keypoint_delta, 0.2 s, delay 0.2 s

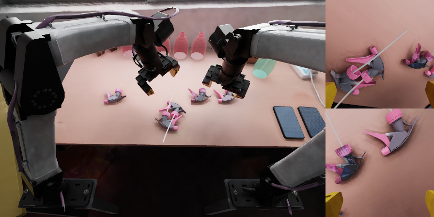R 221 436 405, 16 95 27, 87 0 -49, 89. L -1 424 428, 29 95 14, 76 -32 57, 94. Camera 558, 0 81 59, 100 0 0

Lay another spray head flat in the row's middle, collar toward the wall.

R522486488475495499499500531 L519512502470529486470489457
